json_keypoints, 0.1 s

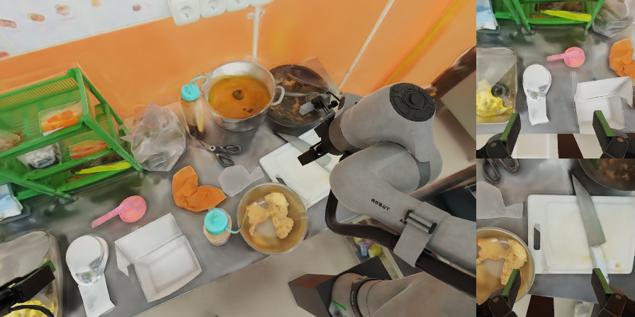R 416 -315 254, 26 3 -97, 18 -98 2, 91. L 352 367 385, 48 0 -88, 2 -100 2, 90. Camera 215 3 878, 38 -16 -91, -38 -92 0
{"right": {"points": [384.8, -317.9, 370.3, 406.0, -260.3, 253.3, 426.0, -369.1, 255.7]}, "left": {"points": [294.6, 367.1, 490.8, 353.5, 311.9, 386.3, 350.8, 421.9, 384.6]}}

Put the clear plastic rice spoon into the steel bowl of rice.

{"right": {"points": [421.6, -300.8, 340.8, 431.9, -243.3, 222.3, 458.8, -350.6, 224.2]}}
